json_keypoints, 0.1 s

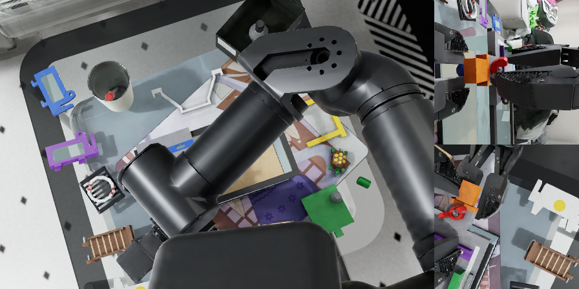R 213 39 136, 0 1 -100, 92 40 0, 56. L 200 36 77, 99 0 -10, 0 -100 -1, 17. Camera 130 16 1174, 20 -7 -98, -33 -94 0
{"right": {"points": [213.3, 37.7, 255.6, 178.7, 23.7, 135.4, 248.1, 53.7, 135.7]}, "left": {"points": [80.7, 35.8, 89.0, 200.1, 17.5, 76.6, 200.0, 54.9, 76.9]}}

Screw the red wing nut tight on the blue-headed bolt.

{"right": {"points": [209.0, 36.0, 257.7, 180.3, 10.8, 137.7, 237.6, 61.2, 137.6]}, "left": {"points": [80.8, 35.7, 89.1, 200.2, 26.2, 76.7, 200.2, 46.2, 76.9]}}
